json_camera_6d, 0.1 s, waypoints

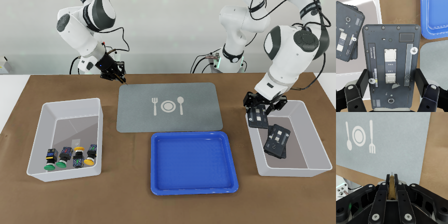R -212 -150 1010, 45 48 75, -89 34 32, 11. L 355 -1 861, -5 56 83, -99 -12 3, 75. Camera 853, 2 -58 -81
{"right": {"position": [-0.212, -0.150, 1.010], "rotation": [0.103, 0.811, -0.576, -0.885, 0.339, 0.318], "gripper": 0.011}, "left": {"position": [0.355, -0.001, 0.861], "rotation": [-0.111, 0.819, -0.562, -0.993, -0.117, 0.026], "gripper": 0.075}}

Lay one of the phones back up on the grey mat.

{"right": {"position": [-0.212, -0.151, 1.010], "rotation": [0.104, 0.811, -0.576, -0.880, 0.344, 0.326], "gripper": 0.000}, "left": {"position": [0.305, -0.030, 0.866], "rotation": [0.167, 0.806, -0.568, -0.986, 0.123, -0.115], "gripper": 0.034}}
